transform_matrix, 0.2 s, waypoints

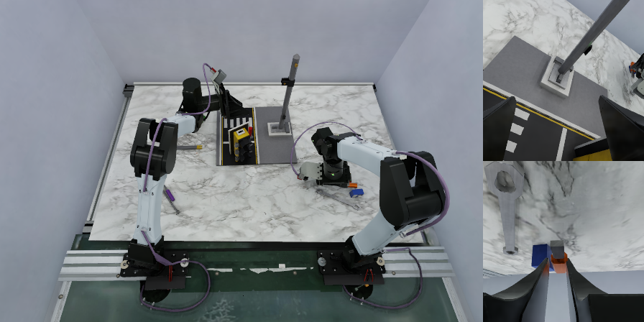R 253 -327 36, -2 -31 -95, 99 -13 2, 15. L 521 27 131, 26 -97 -4, -84 -24 49, 85. Camera -108 40 840, 49 -1 -87, -1 -100 0
right matrix: 0.129 0.991 -0.025 0.253 0.941 -0.131 -0.313 -0.327 -0.314 0.017 -0.949 0.036; gripper: 0.015
left matrix: 0.485 -0.836 0.256 0.521 0.091 -0.243 -0.966 0.027 0.870 0.492 -0.042 0.131; gripper: 0.085

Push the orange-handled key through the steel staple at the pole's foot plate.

right matrix: 0.137 0.991 -0.002 0.256 0.942 -0.131 -0.310 -0.327 -0.308 0.040 -0.951 0.066; gripper: 0.000
left matrix: 0.487 -0.835 0.256 0.521 0.090 -0.243 -0.966 0.027 0.868 0.494 -0.043 0.131; gripper: 0.086
